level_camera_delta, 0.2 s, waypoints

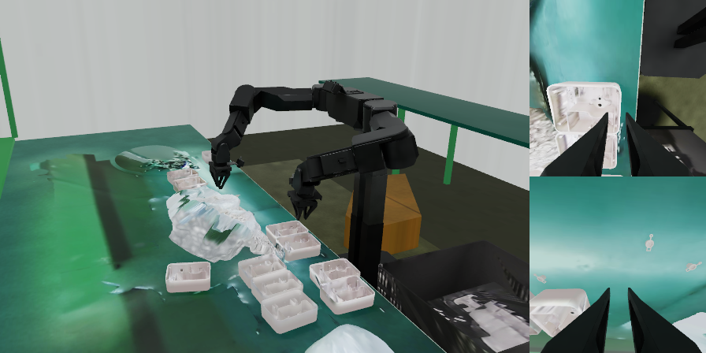R -187 717 1857, -6 100 -1, 45 1 -89, 26. L 126 693 1498, -8 98 15, 93 2 37, 25. Camera 765, 0 34 94, 100 0 0

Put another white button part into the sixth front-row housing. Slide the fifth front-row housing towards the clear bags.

R532498489499498497501 L502504503500501498501
